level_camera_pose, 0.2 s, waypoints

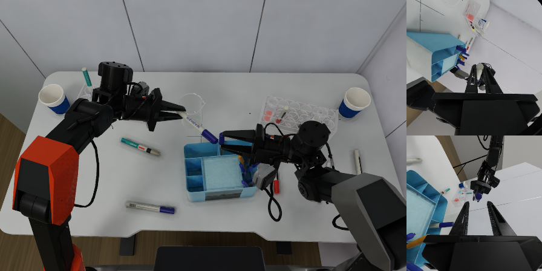R 49 613 300, -99 1 17, 4 -96 27, 36. L -63 630 383, 90 40 14, 30 -84 45, 13. Camera 853, -1 89 45, 100 1 0
R512653325401501517504404527036 L484657346590540514530416545013

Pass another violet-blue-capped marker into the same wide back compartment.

R504653327401501516503404527036 L484657345590540514530416545000
